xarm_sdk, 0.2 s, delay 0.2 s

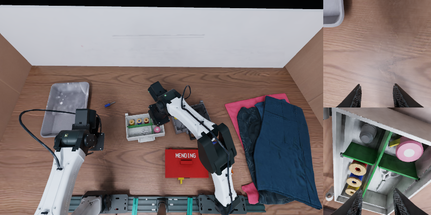R 364 48 90, 1 34 -94, -89 -43 -16, 30. L 232 295 172, 24 23 -94, 5 -97 -22, 30. Camera 41 18 876, 45 -1 -89, 0 -100 1
right.set_servo_cartesian([364.3, 48.4, 89.9, -170.1, 17.0, -60.9])
right.set_gripper_position(276)
left.set_servo_cartesian([232.3, 294.5, 171.7, -166.7, -14.1, -0.2])
left.set_gripper_position(283)

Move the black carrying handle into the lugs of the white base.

right.set_servo_cartesian([349.1, -14.0, 111.5, -161.1, 3.6, -40.9])
right.set_gripper_position(665)
left.set_servo_cartesian([232.4, 294.5, 171.7, -166.7, -14.2, -0.3])
left.set_gripper_position(277)
